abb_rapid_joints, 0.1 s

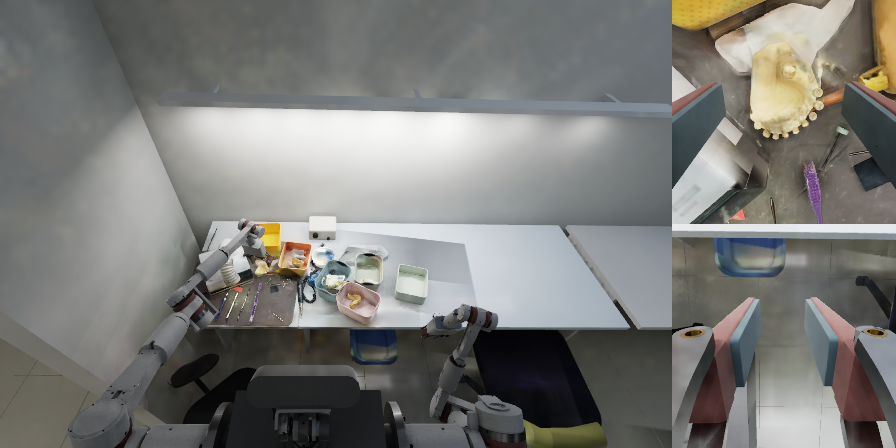R joints 123 -83 -72 -119 3 140 -18, 398 -406 131, 24 1 -97, 2 -100 -1, 29. L joints -151 -89 143 -35 -43 74 -12, 771 268 55, 18 -5 -98, -27 -96 0, 71. Camera -105 -30 1217, 70 -3 -72, -1 -100 3
T_ROB_R: MoveAbsJ [122.6,-82.5,-72.1,-119.3,2.7,139.8,-17.9], vmax, fine, tool0;
T_ROB_R: g_MoveTo 28.6;
T_ROB_L: MoveAbsJ [-151.4,-89.5,143.3,-35.2,-43.1,74.2,-11.7], vmax, fine, tool0;
T_ROB_L: g_MoveTo 70.6;

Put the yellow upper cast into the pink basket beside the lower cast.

T_ROB_R: g_MoveTo 29.8;
T_ROB_L: MoveAbsJ [-151.1,-90.6,143.3,-32.6,-42.9,72.6,-10.7], vmax, fine, tool0;
T_ROB_L: g_MoveTo 71.1;
